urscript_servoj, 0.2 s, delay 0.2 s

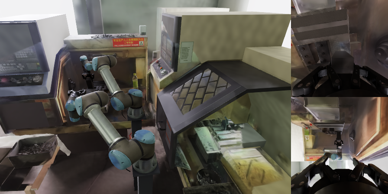R joints 214 -20 57 -218 -125 0, -507 499 515, 1 100 0, -100 1 0, 88. L joints 208 -34 51 -119 -99 37, -490 1010 385, 4 24 -97, -99 15 0, 64. Camera -108 -1063 1223, 13 88 -47, 99 -14 0
servoj([3.7422, -0.3460, 0.9908, -3.7996, -2.1853, 0.0068]) # right
rq_move(0) # right
servoj([3.6319, -0.5928, 0.8977, -2.0757, -1.7307, 0.6371]) # left
rq_move(68) # left

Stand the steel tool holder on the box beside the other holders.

servoj([3.6235, -0.5687, 0.8712, -2.0970, -1.7241, 0.5780]) # left
rq_move(184) # left
